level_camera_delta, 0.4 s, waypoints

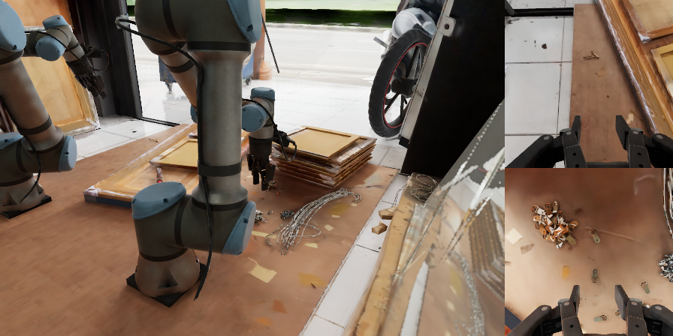R 27 516 1025, 1 100 0, 51 0 -86, 50. L -640 293 1414, 22 90 36, 85 0 -52, 49. Camera 575, 0 41 91, 100 0 0

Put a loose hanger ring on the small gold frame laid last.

R502510503500507501501 L500499500500499500501
